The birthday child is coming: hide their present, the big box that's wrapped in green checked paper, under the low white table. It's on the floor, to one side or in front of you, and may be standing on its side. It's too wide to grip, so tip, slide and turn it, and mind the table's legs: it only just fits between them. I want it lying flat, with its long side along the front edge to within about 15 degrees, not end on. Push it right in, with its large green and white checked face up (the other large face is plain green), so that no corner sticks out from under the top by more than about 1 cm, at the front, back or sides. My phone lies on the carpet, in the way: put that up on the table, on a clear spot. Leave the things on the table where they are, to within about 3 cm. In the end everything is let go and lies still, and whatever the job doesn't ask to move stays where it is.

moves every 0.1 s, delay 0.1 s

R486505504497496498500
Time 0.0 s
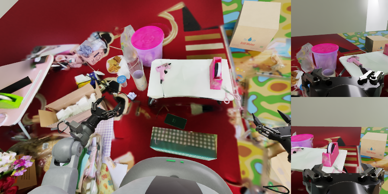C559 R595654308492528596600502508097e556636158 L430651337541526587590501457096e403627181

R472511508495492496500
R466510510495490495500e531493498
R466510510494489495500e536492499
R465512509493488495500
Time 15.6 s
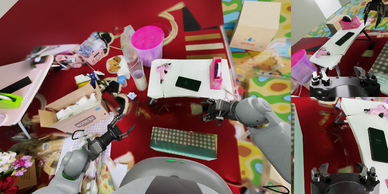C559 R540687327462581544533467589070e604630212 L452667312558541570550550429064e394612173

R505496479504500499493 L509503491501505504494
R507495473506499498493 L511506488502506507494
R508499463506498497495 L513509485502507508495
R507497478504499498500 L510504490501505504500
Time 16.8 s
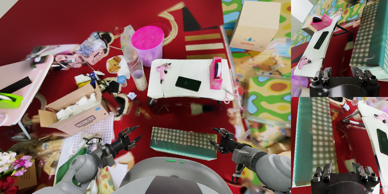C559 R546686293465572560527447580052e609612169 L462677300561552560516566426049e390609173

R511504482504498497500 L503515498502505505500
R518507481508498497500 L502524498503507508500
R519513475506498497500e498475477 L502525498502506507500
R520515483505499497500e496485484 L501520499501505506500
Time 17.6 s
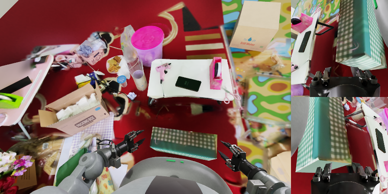C559 R556692281467564569520433571052e609598155 L464691299560559554495570429049e387613179

R508506496502499499500 L501507500
R507505497 L499506500501501501500
R507506497501500499500 L500506500501502502500
R506505497502500499500 L500506500
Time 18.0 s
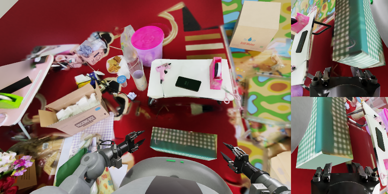C559 R559694280467562571518430569052e609597154 L464694299559560554492571430049e387614180

R506506496502500499500 L501506500500502502500
R504504497 L500504500
R501502499
hold
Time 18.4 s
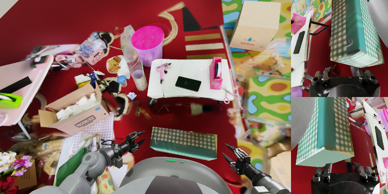C559 R561695279468561572518429568052e608597154 L464696299559561553489571430049e387615182

hold
R499515501 L503515500
R498530502500499500500 L506529499500499500500
R498528499 L505526497
R498528498 L503527497
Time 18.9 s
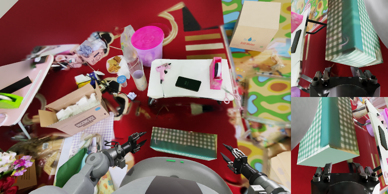C559 R561702279467561572517429568052e606602155 L465702299559561553489571430049e389618183

R497532500 L503532500
R498530499 L502530498
R497527499 L503526497
R496525500 L504524499
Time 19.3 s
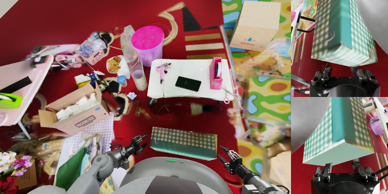C559 R560713279467561572517429568052e602609157 L466714299559561553489571430049e392622185

R495522500 L505522498
R496515499 L503515499
R493507501 L507507498
R491504502 L510503498
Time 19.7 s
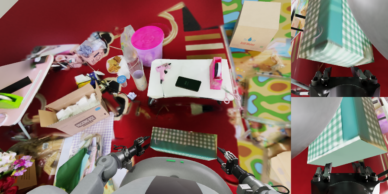C559 R558720280467561572517429568052e599615158 L467721298559561553489571430049e395625187

R490502502 L511502498
R492502501 L509501499
R495501501 L505500500
R494500502 L505500500
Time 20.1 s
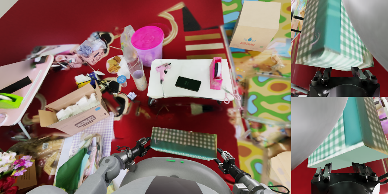C559 R555721280467561572517429568052e598617159 L471722297559561553489571430049e396626187

R492500502 L507500499
R490500502 L509500498
R490499501 L508499499
R491498500 L506499498
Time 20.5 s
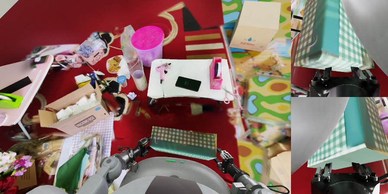C559 R554722281468561572517429568052e597617159 L472722298558562553489571430049e397627186

R491498499 L506499498
R491499499 L505499498
R491499499 L505499498
R491498499 L505499498
R492499499 L505499498
R491499499 L504499498
R491498499 L504499498
R492498499 L504499498
R492499499 L504499498
R491499499 L504499498
R491498499 L503499498
R492498499 L503499498
R492499499 L503499498
R491499499 L503499498
R491498499 L504499498
R492490499 L503491498
R492483499 L503483498
R492481503497498502500 L503483502497500499500
